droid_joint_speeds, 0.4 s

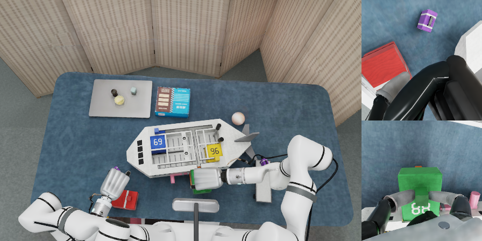R joints 74 -70 -20 -104 -110 56 -23, 220 -42 150, -1 7 -100, -15 99 7, 17, tips 3 100 118, -8 118 144, -14 80 85, -30 80 74, -46 82 67. L joints -19 -81 34 -106 88 105 60, 225 286 133, 23 -13 -97, 85 -47 26, 34, tips 9 94 125, 27 125 145, 22 86 74, 40 82 70, 57 84 61. Camera -16 50 1337, 40 0 -92, 3 -100 1

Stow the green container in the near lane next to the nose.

[0.05, 0.00, 0.00, 0.08, -0.02, 0.03, 0.12, 1.00, 0.000, 0.000, 0.000, 0.000, 0.000, 0.000, 0.000, 0.000, 0.000, 0.000, 0.000, 0.000, 0.000, 0.000, 0.000, 0.00, 0.00, 0.00, 0.00, 0.00, 0.00, 0.00, 0.58, 0.000, 0.000, 0.000, 0.000, 0.002, 0.001, 0.000, 0.000, 0.000, 0.000, 0.000, 0.000, 0.000, 0.000, 0.000]
